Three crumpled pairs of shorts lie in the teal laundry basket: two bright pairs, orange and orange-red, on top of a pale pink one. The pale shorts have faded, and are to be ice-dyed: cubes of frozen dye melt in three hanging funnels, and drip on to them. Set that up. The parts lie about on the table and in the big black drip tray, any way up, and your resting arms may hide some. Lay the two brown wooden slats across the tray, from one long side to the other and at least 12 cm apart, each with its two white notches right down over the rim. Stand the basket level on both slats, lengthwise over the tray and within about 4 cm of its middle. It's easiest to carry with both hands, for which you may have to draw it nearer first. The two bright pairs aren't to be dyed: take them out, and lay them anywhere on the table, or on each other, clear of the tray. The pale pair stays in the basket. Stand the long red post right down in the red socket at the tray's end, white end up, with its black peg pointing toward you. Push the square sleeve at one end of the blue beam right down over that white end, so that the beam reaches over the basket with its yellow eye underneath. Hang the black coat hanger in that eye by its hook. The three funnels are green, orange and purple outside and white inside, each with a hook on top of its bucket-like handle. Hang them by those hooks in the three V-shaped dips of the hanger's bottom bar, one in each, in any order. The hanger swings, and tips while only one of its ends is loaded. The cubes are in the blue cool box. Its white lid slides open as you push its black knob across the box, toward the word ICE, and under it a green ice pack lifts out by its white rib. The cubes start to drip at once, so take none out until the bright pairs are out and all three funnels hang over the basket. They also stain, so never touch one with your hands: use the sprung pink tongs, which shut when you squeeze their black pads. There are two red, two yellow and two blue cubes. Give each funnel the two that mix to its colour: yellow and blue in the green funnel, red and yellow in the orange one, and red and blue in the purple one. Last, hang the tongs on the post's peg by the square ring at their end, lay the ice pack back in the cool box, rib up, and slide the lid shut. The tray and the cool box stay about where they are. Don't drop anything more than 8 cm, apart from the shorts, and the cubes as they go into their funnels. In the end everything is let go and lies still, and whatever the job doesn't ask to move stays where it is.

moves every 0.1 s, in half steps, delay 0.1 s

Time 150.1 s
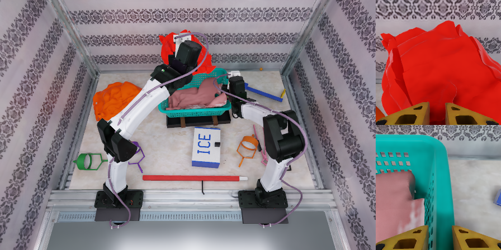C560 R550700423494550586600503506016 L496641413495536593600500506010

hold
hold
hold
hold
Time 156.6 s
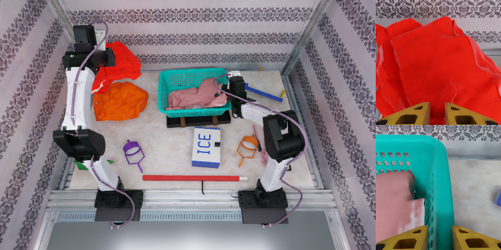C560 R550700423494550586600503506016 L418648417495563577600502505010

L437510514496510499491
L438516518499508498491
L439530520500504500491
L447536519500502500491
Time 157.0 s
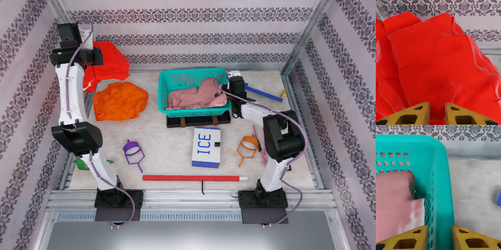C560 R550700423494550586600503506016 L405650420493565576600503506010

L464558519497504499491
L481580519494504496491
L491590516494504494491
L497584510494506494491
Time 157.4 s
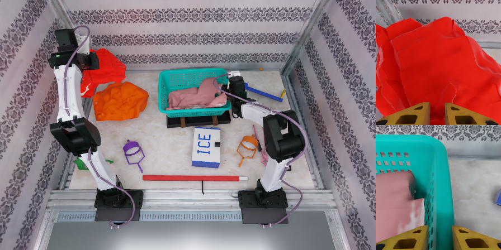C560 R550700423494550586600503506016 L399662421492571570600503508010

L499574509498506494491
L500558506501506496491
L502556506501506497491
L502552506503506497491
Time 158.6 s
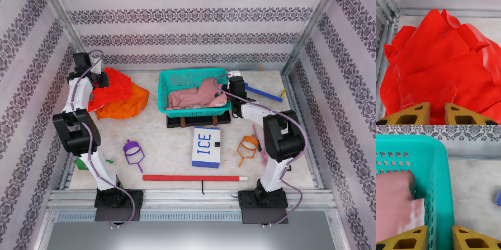C560 R550700423494550586600503506016 L398690423493574566600503508010

L511564490492504494492
L511566488489504493492
L512568485488504491492
L511572483488504491492
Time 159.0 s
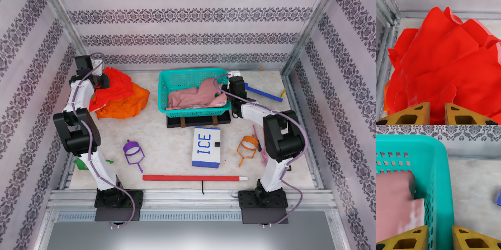C560 R550700423494550586600503506016 L398692424492573568600503508010

L513576483487504492492
L512576481487506492492
L513580478484504491492
L513582476482504492492
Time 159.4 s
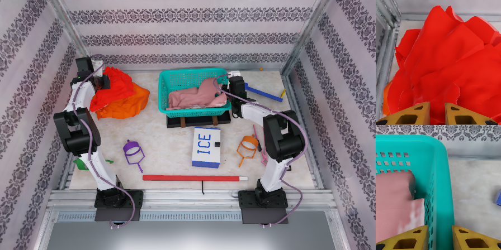C560 R550700423494550586600503506016 L398694425491571570600504508010

L517580475481506490492
L514578474480504490492
L514576474480504490492
L516576473480506490492
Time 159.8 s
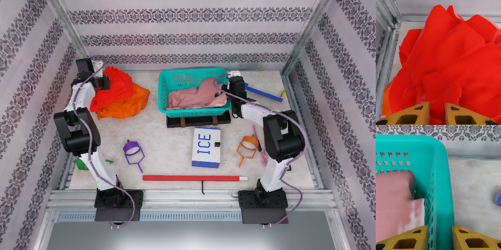C560 R550700423494550586600503506016 L397694425491571570600504508010

L516576473480504490492
L516576473480506490492
L517568475480506490492
L514550480484506491492
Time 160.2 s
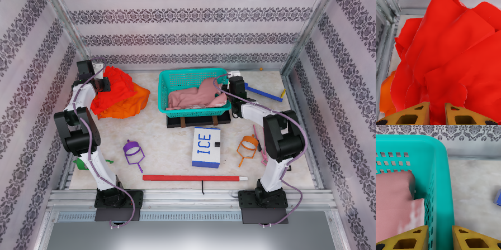C560 R550700423494550586600503506016 L397699424492573568600503508009

L512524485490504495492
L507508489495502498494
L502496493
L500500500500500500500
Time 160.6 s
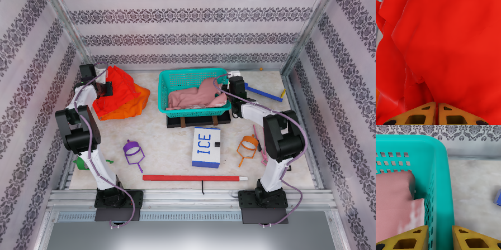C560 R550700423494550586600503506016 L399705421497578562600499506000

L500500500500500500500
hold
hold
hold
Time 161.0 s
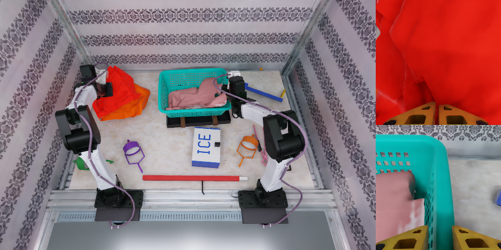C560 R550700423494550586600503506016 L399706421497578562600499506000

hold
hold
R498500501502498499531 L499498503500500500540
R499500503500500500531 L499498503500500500540
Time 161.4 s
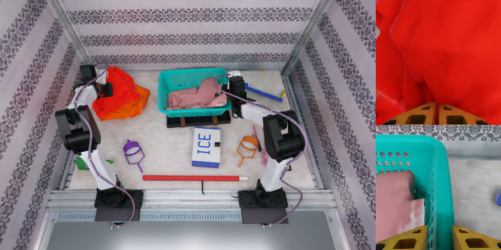C560 R551700423494551586600502506022 L399706421497578562600499506015

R499500503501502502524 L502488487496500499525
R499496504502504506500 L506472475493502498500
R502490487498504507500 L506448468
R506482470492506507500 L504422469
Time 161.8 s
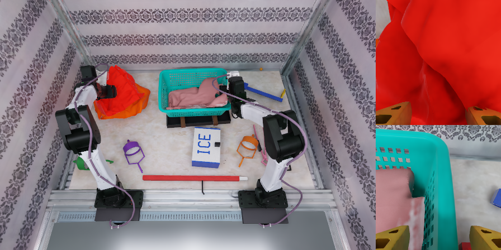C560 R551701423495551586600498507045 L400708418498582557600498506040

R506466457492504507500 L504394469503502503500
R503444450492502507500 L500370470509502507500
R498422458497502510500 L521360465513508512496
R495392474509502514500 L543360455512514515500
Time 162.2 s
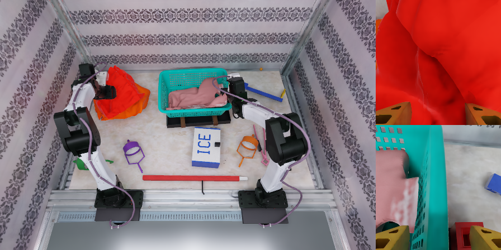C560 R553703416499562579600494506045 L402701413499585553600498504039

R488370489519502517500 L563382450510520516500
R485350505526500520500 L574404450508522516500
R482356515531502521500 L547428466507514514500
R480356516531500523500 L542444462505512515500
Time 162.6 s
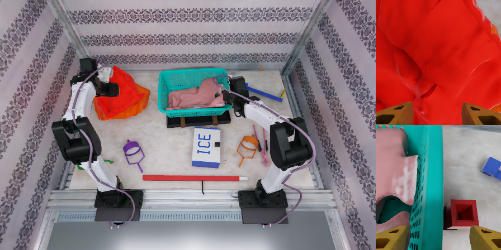C560 R553699412500566575599493507045 L414689407504584555600502491037

R477360502527496522500 L543460455501514515500
R474352492525492523500 L556462444501518515500
R473356497528492524500 L543458455505514513500
R469356492526488525500 L543456455505514513500
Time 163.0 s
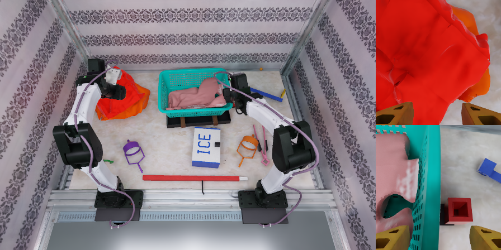C560 R554693410499568573599493508045 L423689401507586551598504481037

R470374498526490525500 L519460470507506513500
R470378475524486525500 L530468458505510513500
R468376452525482527500 L545472448504514511500
R467372431523480530500 L559472439503520514500
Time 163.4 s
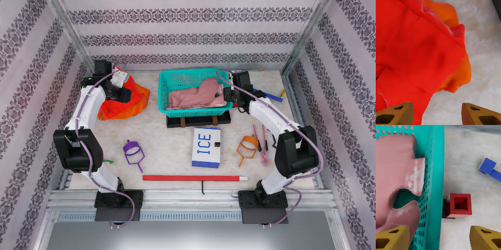C560 R553688405495569572599495512045 L429689396508587548596506473037

R470390445523482528500 L539466454506514511500
R473416442518482526500 L535470456506514511500
R475436435512482523500 L537478449504514511500
R477442417511482524500 L548484438500518513500
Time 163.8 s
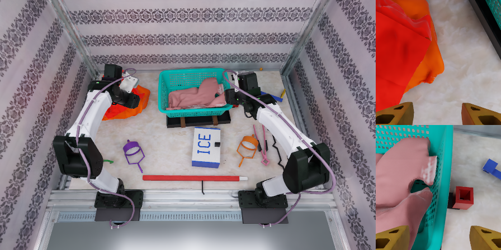C560 R552683395488570571598499518045 L438689390511588545593508463037

R474430439517484524500 L538478452503516509500
R474426439519484525500 L535478454503516509500
R473430437519484525500 L537486449503516509500
R474436420518482526500 L546492437501520510500
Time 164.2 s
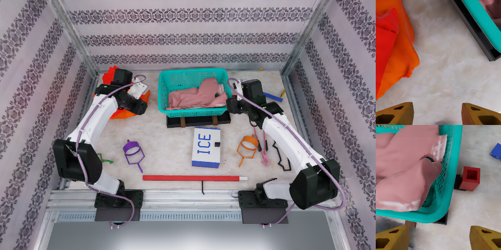C560 R552682383483571568597501524045 L447690383513590541588508452037

R475434441519486525500 L535486449503516508500
R475434443521484524500 L530484453505516507500
R476440438519484523500 L534488452505518507500
R476442421519482523500 L546494439503524508500
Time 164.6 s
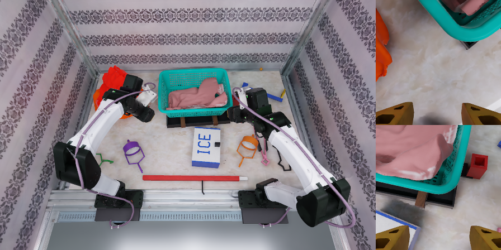C560 R552681372477571566596503529045 L456693375516592535581508442037

R477438440519484525500 L535488454504520505500
R476444445517482524500 L531488455504518505500
R474456445511480524500 L534490452504522505500
R470462434508478523500 L546496439502526506500
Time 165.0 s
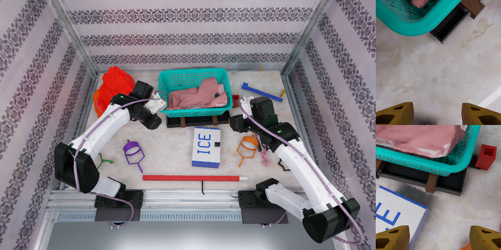C560 R552679363472571565594505535045 L463695369519593531573507432037

R468460441506478523500 L552498433503530503500
R467460454502480525500 L549498436503530503500
R470464468501484525500 L545496442505528502500
R472458480505488526500 L545494442504530501500
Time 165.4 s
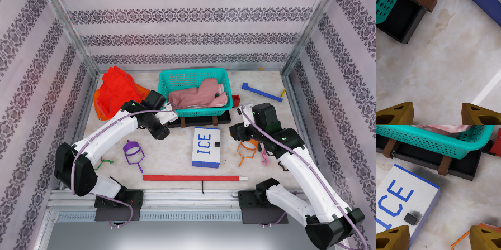C560 R551681354467575558590508542045 L473699358522595523560506420037

R472448493513492525500 L544498438504530501500
R475442502517494524500 L541498441504528501500
R475440507519496523500 L541498437504530499500
R477438508521498524500 L540498435504530499500
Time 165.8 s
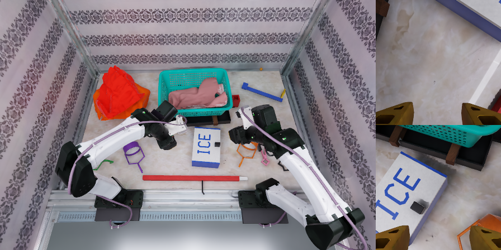C560 R550683351465577552589511544045 L482703346522596516543505410037

R476436511521498524500 L537500438503528497500
R479438512521500522500 L535502437503530497500
R482446515519500519500 L534506435502530495500
R485458518516502515500 L534506435502530495500
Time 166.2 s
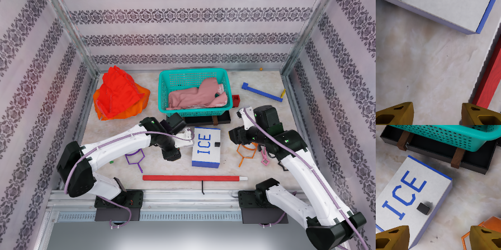C560 R548678351459573555588514546045 L487707335521598508526503404037

R491472516512502511500 L531508438504528492500
R494484513506502506500 L528506448503524490500
R498492507 L523504458505520490500
R499496504 L522498467504516488500
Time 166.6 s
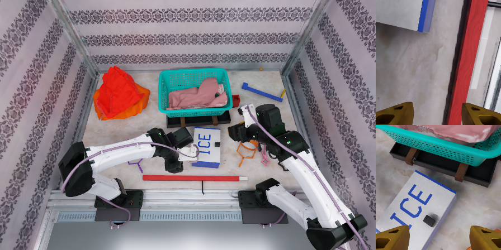C560 R547675352456568558587516546045 L490711325519598503513501401037

L521488482506510487500
L519486487506508487500
L517486488506508487500
R502504499 L516490486504508488500
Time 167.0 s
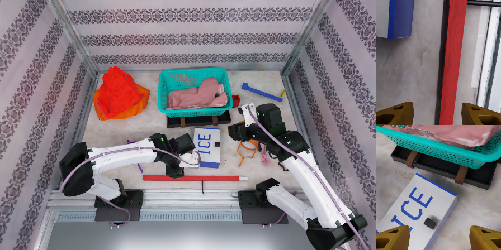C560 R547675353456568559587516546046 L491714321520598501507500400037

R502504499 L514490486504508488500
L515488488504508486500
L515488488504508486500
L517486488504508488500
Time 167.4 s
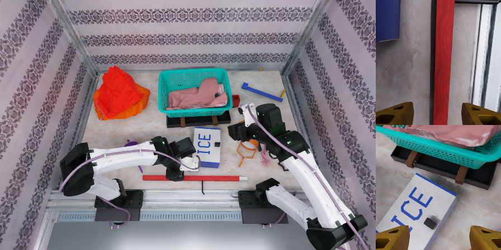C560 R547675353456568559587516546046 L491716318520598500503499400037

L516482492506506487500
L516480497506504487500
L513480500504502488500
L511480502504500488500
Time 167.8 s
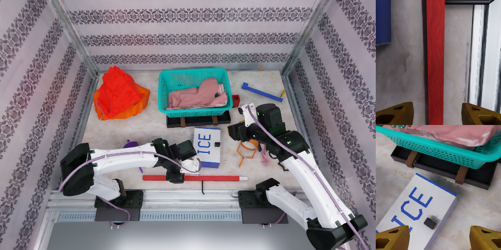C560 R547675353456568559587516546046 L492716316520598499501499400037

L511478502504500488500
L510478503504500488500
L510480503505500490500
L507486502504500492500
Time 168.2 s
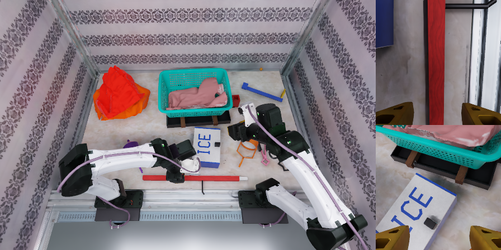C560 R547675353456568559587516546046 L493715317523597500500500400037

L504496501
hold
hold
hold
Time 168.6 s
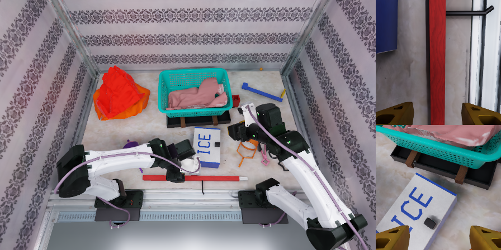C560 R547675353456568559587516546046 L494714317525597501500501400037

hold
L508522504
L517546505502500499500
L518562504
L518572504
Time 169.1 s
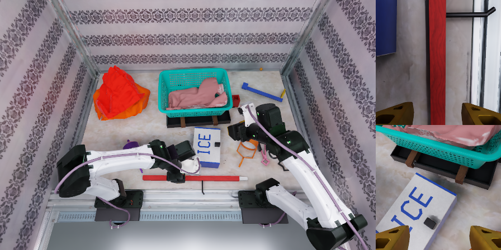C560 R547675353456568559587516546046 L494717317527596501499501400037

L519564506
L522556509500498500500
L520536508
L517534507
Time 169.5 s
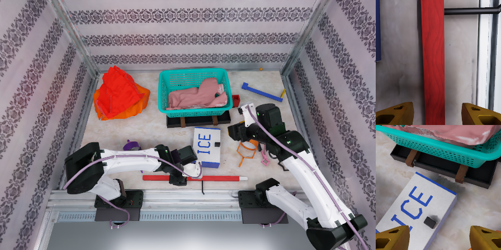C560 R547675353456568559587517546046 L497726317526597501498501400037

L512534504
L508538504
L503532503
L505528502
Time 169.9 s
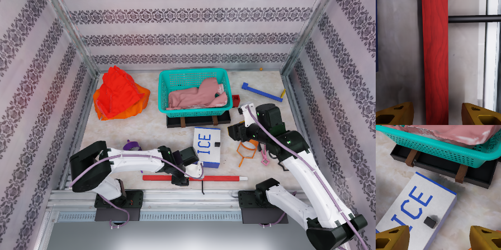C560 R547675353456568558587517546046 L498729317527596501498502400037

L505528502
L503532501
L500536500498498507500
L503532501500498506500
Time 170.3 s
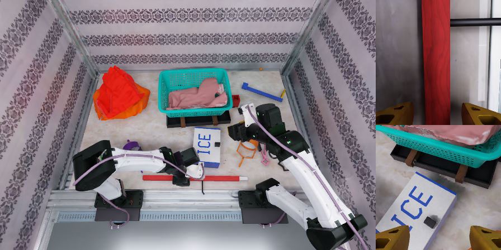C560 R547675353456568558587517546046 L499731317528596501498502400037

L501526502
L499520503
L497518503499496504500
L494518502500496506500
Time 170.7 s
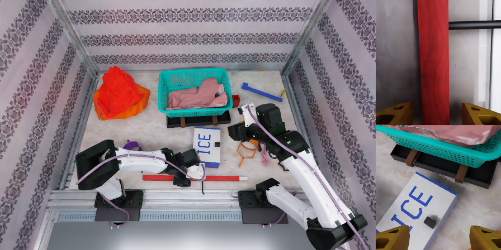C560 R547675353456568558587517546046 L500732317528596501498502400037

L494518502498496507500
L492518503498496507500
L494514502500498506500
L497508503
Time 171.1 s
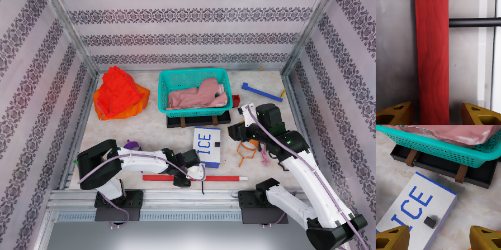C560 R547675353456568558587517546046 L499734317526596500499501400037

L499502504
L499502504
hold
hold
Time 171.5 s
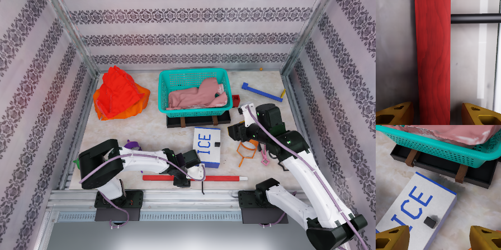C560 R547675353456568558587517546046 L499735317525597501499501400037

hold
hold
L501498502499500498464
L503498501499500498464
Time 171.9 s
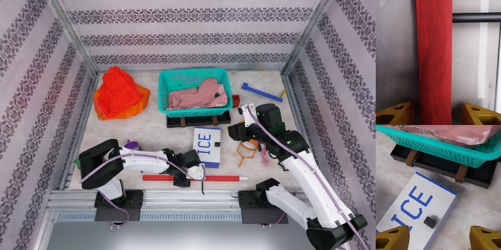C560 R547675353456568558587517546046 L499735317525597501499502400020

L500500500500500500481
L502498499499500498481
L502498499499500498481
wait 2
R502484518508508506500 L487486494498500505490
R506466534517518511500 L475472490495500510490
R508444552525528517528 L480452490494498508490
R510426569531536521528 L488434489493498505490
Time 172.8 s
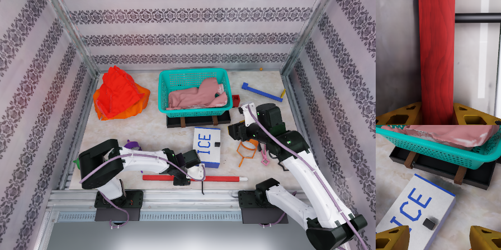C560 R547674354457567561588516544052 L498734317524597501499501400020

R500412577531536523515 L492430490494496502490
R491404582529534522500 L497432491493494498490
R486408575526528520500 L496442489491494499490
R490402567528530524500 L493428487488490496490
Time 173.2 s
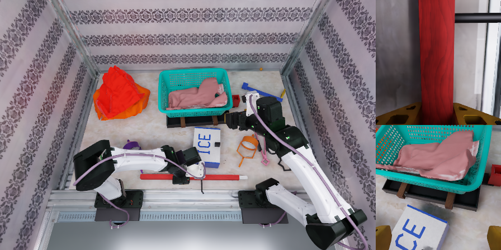C560 R547665363463557573593518533074 L498728317522597500501500400020

R496396561528532526500 L493412486485486495490
R509390550533536528500 L499386492483476487490
R521388541537538532500 L503372497479470482490
R528406532534536530500 L509376507479468478490
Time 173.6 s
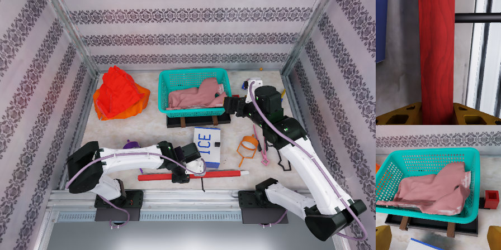C560 R547653371469546583595522523074 L498718316525597498508496400020

R529414528532532529500 L511386513481470475490
R525420523528528526500 L511400513485474476490
R522426520528524524500 L519406523488476472490
R519432519527522522500 L528404532491476469490
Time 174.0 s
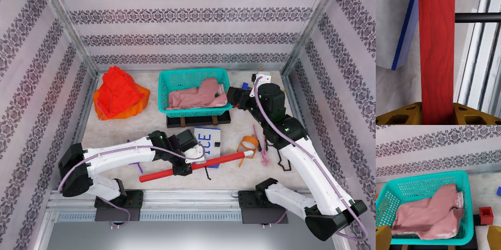C560 R551644375478534591595529512074 L501703320537593497523488404020

R517442517524520521500 L536402540494478466490
R513452512521516518500 L540406552500478464490
R507462508515510514500 L545414560502482465490
R504472505513506512500 L551416571506482462490
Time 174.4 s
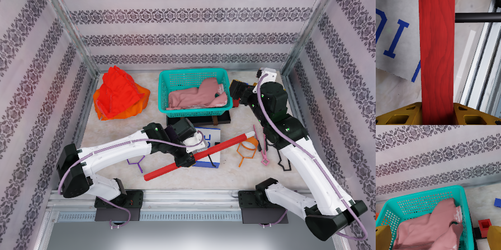C560 R553640377483527595594532508074 L505695327547588501534483407020

R501476504510506511500 L549426559507486466490
R501476504510504509500 L553436564508488468490
R501478504510504509500 L553442570508490469490
R499482503509504507500 L559438587511488466490
